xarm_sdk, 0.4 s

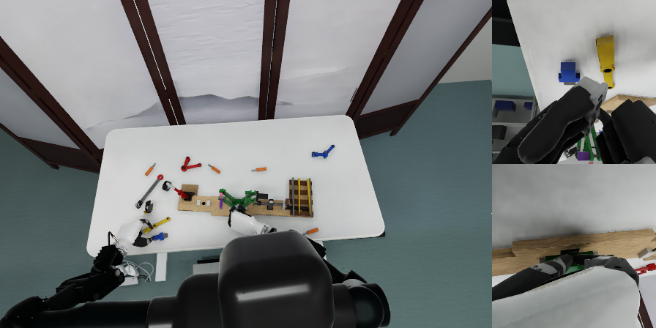R 364 27 25, 63 11 -77, 3 99 16, 0, tips -17 147 181, -14 171 188, -25 143 149, -46 148 144, -68 151 138. L 300 347 53, 12 -68 -72, 98 17 0, 29, tips 44 116 189, 45 185 194, 49 130 149, 69 135 140, 89 138 130. Camera -7 12 1143, 47 -3 -88, -7 -100 0
right.set_servo_cartesian([363.5, 26.5, 25.5, 168.2, 38.1, 171.0])
right.set_gripper_position(0)
right.move_thumb(-17.5, 147.4, 181.4)
right.move_index(-13.8, 171.4, 187.6)
right.move_middle(-25.0, 142.7, 149.3)
right.move_ring(-46.4, 147.6, 143.6)
right.move_little(-67.7, 150.8, 138.2)
left.set_servo_cartesian([299.8, 346.8, 53.4, 179.9, 43.9, 99.9])
left.set_gripper_position(253)
left.move_thumb(44.1, 116.4, 189.5)
left.move_index(44.7, 184.6, 194.2)
left.move_middle(49.4, 130.4, 148.5)
left.move_ring(69.4, 134.5, 140.3)
left.move_little(89.4, 138.0, 129.5)

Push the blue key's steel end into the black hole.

right.set_servo_cartesian([363.5, 26.5, 25.4, 168.3, 38.1, 171.0])
right.move_thumb(-17.5, 147.2, 181.5)
right.move_index(-13.8, 171.2, 187.6)
left.set_servo_cartesian([293.2, 349.2, 43.3, 179.6, 42.3, 100.5])
left.set_gripper_position(235)
